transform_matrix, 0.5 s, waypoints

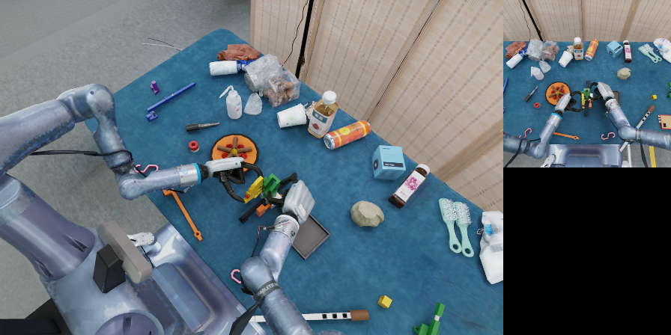R 455 -29 93, -1 86 -50, 100 1 0, 37, tips -9 94 120, -22 125 144, -24 79 88, -41 80 79, -57 82 66. L 397 13 102, 8 -96 -26, 100 9 -2, 71, tips 4 85 136, 19 144 151, 19 78 80, 37 82 73, 54 83 64. Camera 181 -221 850, 32 34 -89, 73 -68 0
right matrix: -0.003 1.000 -0.006 0.455 0.504 0.006 0.864 -0.029 0.864 0.000 -0.504 0.093; gripper: 0.037; thumb: -0.009 0.094 0.120; index: -0.022 0.125 0.144; middle: -0.024 0.079 0.088; ring: -0.041 0.080 0.079; little: -0.057 0.082 0.066
left matrix: -0.044 0.996 0.077 0.397 0.259 0.086 -0.962 0.013 -0.965 -0.023 -0.261 0.102; gripper: 0.071; thumb: 0.004 0.085 0.136; index: 0.019 0.144 0.151; middle: 0.019 0.078 0.080; ring: 0.037 0.082 0.073; little: 0.054 0.083 0.064

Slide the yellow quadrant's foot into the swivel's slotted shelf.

right matrix: -0.003 1.000 -0.007 0.455 0.503 0.008 0.864 -0.029 0.864 -0.001 -0.503 0.093; gripper: 0.000; thumb: -0.009 0.093 0.121; index: -0.022 0.126 0.144
left matrix: -0.033 0.999 0.020 0.404 0.260 0.028 -0.965 0.014 -0.965 -0.026 -0.261 0.102; gripper: 0.027
